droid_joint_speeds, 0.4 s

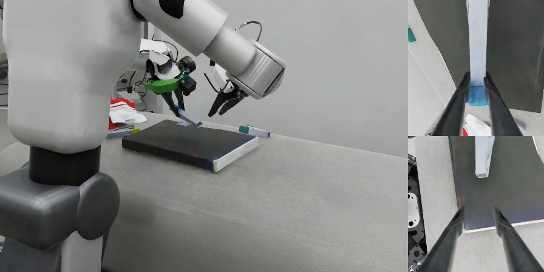R joints -42 -44 46 6 50 44 40, 290 -108 121, 14 66 -74, 97 -25 -4, 32. L joints -61 12 -70 20 -12 -43 55, 319 11 96, 35 -16 -92, -87 31 -39, 15. Camera -714 -664 424, 82 48 -30, 51 -86 0

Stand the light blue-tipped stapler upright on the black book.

[-0.54, -0.16, 0.80, 0.09, -0.30, 0.00, -0.63, 0.24, -0.11, -0.41, 0.12, 0.78, -0.45, 0.04, 0.59, 0.80]
